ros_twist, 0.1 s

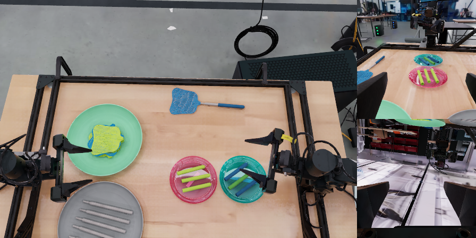R 42 -220 185, 22 97 -6, -97 21 -10, 80. L 2 218 193, 13 -99 -5, -99 -13 -2, 80. Camera -189 -28 1021, 37 0 -93, 2 -100 1

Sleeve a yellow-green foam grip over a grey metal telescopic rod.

right_twist: {linear: {x: -0.024, y: 0.072, z: -0.056}, angular: {x: -0.34, y: 0.15, z: 0.23}}
right_gripper: {position: 0.069}
left_twist: {linear: {x: -0.045, y: -0.001, z: -0.063}, angular: {x: 0.46, y: 0.06, z: -0.20}}
left_gripper: {position: 0.065}
